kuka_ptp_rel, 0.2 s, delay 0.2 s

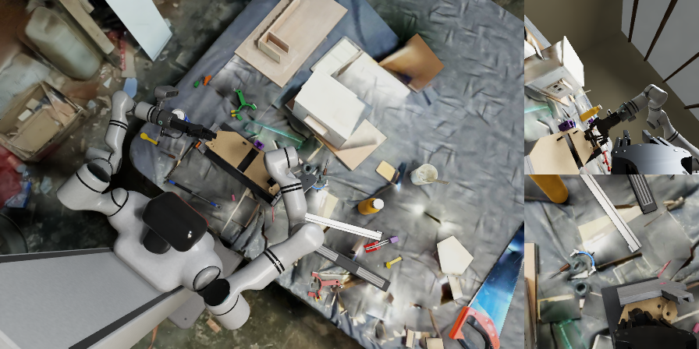R joints 75 87 -125 -67 -101 -96 -28, 370 -121 96, 0 -1 -100, -98 18 0, 23. L joints -11 -109 62 65 65 101 -147, 322 129 229, 28 -96 10, -52 -6 85, 29. Camera 179 -200 1321, 14 11 -98, 63 -78 0

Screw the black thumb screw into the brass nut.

R: PTP_REL {A1 -0.60, A2 0.76, A3 1.71, A4 0.42, A5 -1.25, A6 -0.88, A7 21.44}
R: GRIP(0.0)
L: GRIP(29.0)
